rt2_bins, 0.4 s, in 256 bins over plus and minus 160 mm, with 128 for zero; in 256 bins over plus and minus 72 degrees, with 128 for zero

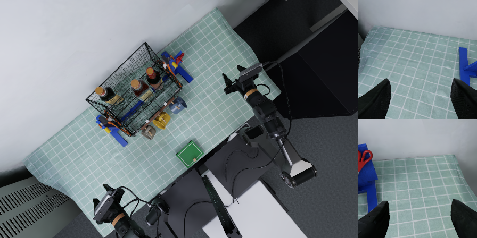R 292 -354 271, 81 -18 -56, -17 -98 7, 63. L 238 357 301, 79 26 -56, 27 -96 -5, 59. Camera 252 -44 1085, 3 -2 -100, -63 -78 0

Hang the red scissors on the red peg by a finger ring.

0 110 133 131 133 131 127 91 128 128 128 128 128 128 103
